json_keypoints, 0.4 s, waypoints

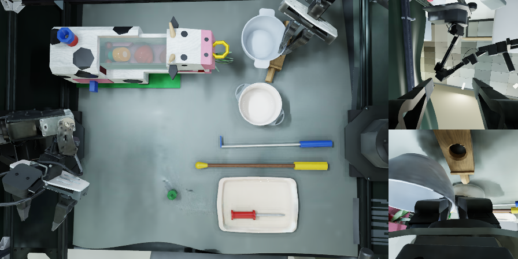R 239 -185 92, -53 47 -71, -53 -83 -16, 3. L -159 355 257, -93 34 -16, -34 -94 -3, 58. Camera 9 3 859, 3 5 -100, 0 -100 -5
{"right": {"points": [302.7, -240.8, 177.0, 245.5, -175.2, 93.7, 233.4, -194.1, 90.1]}, "left": {"points": [-47.4, 313.7, 276.7, -171.9, 317.7, 256.4, -145.3, 391.3, 258.5]}}

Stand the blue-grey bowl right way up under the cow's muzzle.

{"right": {"points": [279.5, -186.0, 136.9, 219.4, -121.6, 54.7, 209.0, -138.4, 51.6]}, "left": {"points": [-47.5, 313.8, 276.9, -172.1, 317.5, 256.5, -145.2, 391.8, 258.5]}}
